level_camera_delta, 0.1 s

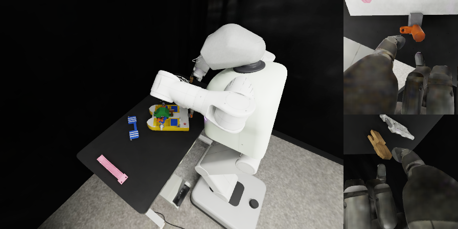R 205 838 1258, -37 88 29, -73 -8 -68, 25, tips -45 -79 196, -44 -113 197, -24 -79 96, -4 -83 91, 16 -88 80. L 166 833 787, -18 96 21, 71 -2 70, 32, tips -45 74 198, -44 114 197, -25 76 100, -5 79 94, 14 83 85. Camera 935, 0 74 67, 100 0 0

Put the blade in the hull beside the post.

R501501504502500499499t500500500i500499500r500500500l500500500 L500500500500500500502t500500500i500500500r500500500
